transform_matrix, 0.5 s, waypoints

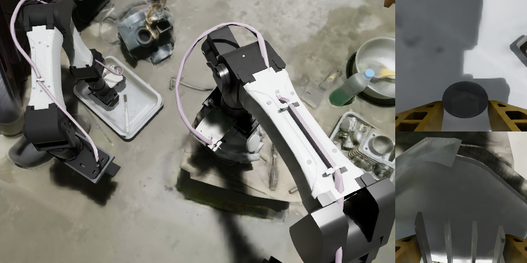R 250 17 463, 2 -2 -100, 14 99 -2, 65. L 221 510 19, -1 -1 -100, -10 -99 1, 37. Camera 39 -24 1064, 23 14 -96, 52 -85 0
right matrix: -0.991 0.136 0.016 0.250 0.136 0.991 -0.018 0.017 -0.018 -0.016 -1.000 0.463; gripper: 0.065
left matrix: 0.995 -0.101 -0.014 0.221 -0.101 -0.995 -0.007 0.510 -0.013 0.008 -1.000 0.019; gripper: 0.037

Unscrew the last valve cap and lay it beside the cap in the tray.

right matrix: -0.993 0.115 0.004 0.247 0.115 0.993 -0.005 0.019 -0.005 -0.005 -1.000 0.464; gripper: 0.024
left matrix: 0.985 -0.169 -0.035 0.231 -0.171 -0.982 -0.073 0.513 -0.022 0.078 -0.997 0.079
